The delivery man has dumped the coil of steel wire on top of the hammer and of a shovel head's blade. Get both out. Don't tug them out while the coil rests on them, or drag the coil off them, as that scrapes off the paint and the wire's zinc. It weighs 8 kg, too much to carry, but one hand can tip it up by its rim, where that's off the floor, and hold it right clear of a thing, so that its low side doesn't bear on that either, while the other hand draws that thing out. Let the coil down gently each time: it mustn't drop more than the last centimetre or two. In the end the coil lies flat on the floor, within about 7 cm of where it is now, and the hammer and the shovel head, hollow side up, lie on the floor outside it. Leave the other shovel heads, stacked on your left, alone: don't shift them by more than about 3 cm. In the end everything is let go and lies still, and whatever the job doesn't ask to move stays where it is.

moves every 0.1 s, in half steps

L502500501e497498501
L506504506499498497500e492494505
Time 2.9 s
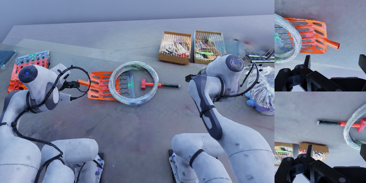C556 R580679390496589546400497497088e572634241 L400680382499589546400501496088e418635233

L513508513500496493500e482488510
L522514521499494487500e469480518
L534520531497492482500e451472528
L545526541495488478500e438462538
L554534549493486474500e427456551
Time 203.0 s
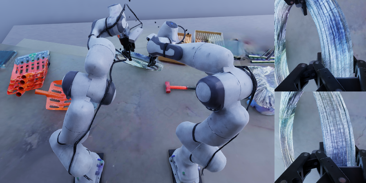C556 R516702448470594514498514401050e576613330 L488692451527595484459496409050e447632345

R506506502504502498460 L513486518505494496490
R506506502504502498460 L513486518507494497490
R506506502 L513486518505494496490
R506506502 L513486518505494496490
R506506502 L513486518507494497490
R506506502 L513486518505494496490
R506506502 L513486518507494497490
R506506502 L513486518507494497490
R506506502 L513486518505494496490
R506506502 L513486518507494497490
R506506502 L513486518505494496490
R506506502 L513486518505494496490
R506506502 L513486518505494496490
R506506502 L513486518505494496490
R506506502 L513486518507494497490
R506506502 L513486518505494496490
R506506502 L513486518505494496490
R506506502 L513486518505494496490
R506506502 L513486518505494496490
R503508499505502496490 L509490515506494494490
R499508497504502493490 L503492514506494494490
R492510495505502492490 L495496511508494491490
R487510491508502488490 L490498508508494488490
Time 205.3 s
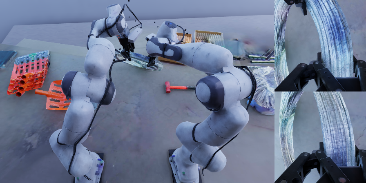C556 R514702448471595515499515401050e575613330 L486692451527595484459496409050e447631345

R482512491507502485490 L483502504510494485490
R480514487508502484490 L481504500511492483490
R480514487506502483490 L479506499510492480490
R480514487506500483490 L481508497511492479490
R483514486505502482490 L483506496512492477490
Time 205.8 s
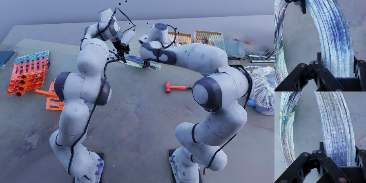C556 R507703446478596518500518402049e572613330 L478696449533593485458500409050e443626340

R486512489505502482490 L486504496512492477490
R488512490505502482490 L489504495511492476490
R488512490504502483490 L489506495511492476490
R489512491505502484490 L490506494511492476490
R492512490505500484490 L491508492510492478490
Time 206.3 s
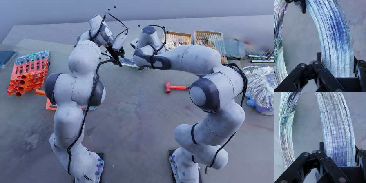C556 R500705443488597521502522402049e569613331 L470700446541590488457507410050e438621336

R492512490505500484490 L492510490511492479490
R494512491504502486490 L495510490511492479490
R498512492506502487490 L498510489513492480490
R503512492508502488490 L501510487515492481490
R509514494510502492490 L508510484515492484490
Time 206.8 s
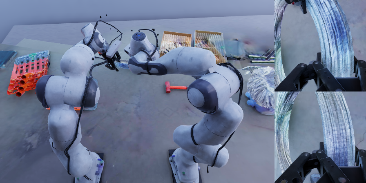C556 R494709437494597524505524403049e566613331 L464707441548587491457514411051e434618331

R514512497512504493490 L512508484516490486490
R521514497513504494490 L521508482516490489490
R527514496516504494490 L525506483516490489490
R531516496518504495490 L528506482516490489490
R533516497518504495490 L531506482518490490490
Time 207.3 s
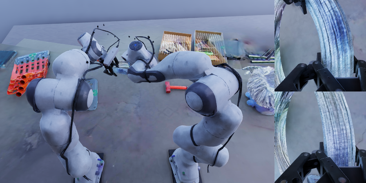C556 R491716432495596528506528404049e564612328 L461714436550587497457522413051e429614326

R534516498519504493490 L532506483518490490490
R533514500517504492490 L531504484518490490490
R534512503517504492490 L532502487518490490490
R533510504516504494490 L531500489519492489490
R535508505516506494490 L531498492519492489490
